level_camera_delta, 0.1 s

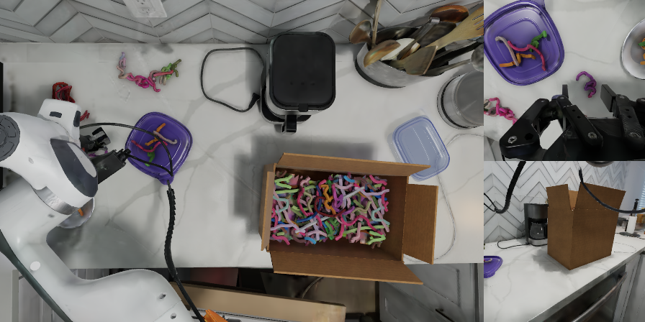R -335 825 45, 1 100 0, -82 1 -57, 49. Camera 967, 3 100 3, 100 -3 0

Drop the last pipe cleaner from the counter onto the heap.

R466533511499506501499
